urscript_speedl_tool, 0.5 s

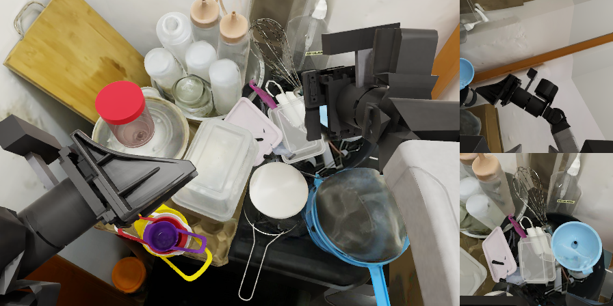R 160 472 339, -15 66 73, 98 0 21, 74. L -52 334 170, 78 -17 60, 5 -94 -33, 34. Camera 729, -1 86 51, 100 1 0

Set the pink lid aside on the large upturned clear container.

speedl(in_tool([0.001, 0.000, -0.002, -0.01, 0.00, 0.00]), a=5) # right
rq_move(0) # right
speedl(in_tool([0.000, 0.000, 0.000, 0.00, 0.00, 0.00]), a=5) # left
rq_move(139) # left
